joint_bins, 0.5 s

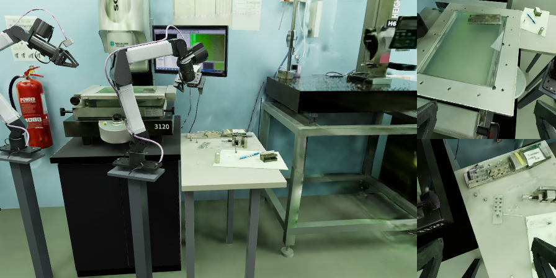R joints -46 77 88 -73 -29 -39, 263 -466 304, 63 5 -77, 1 -100 -5, 83. L joints -52 64 93 -63 4 3, 170 74 413, 45 -70 -55, -84 -55 0, 90. Camera -991 -888 515, 91 25 -32, 27 -96 1

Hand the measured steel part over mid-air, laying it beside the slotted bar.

173 117 143 119 130 139 239 128 128 128 128 128 128 255
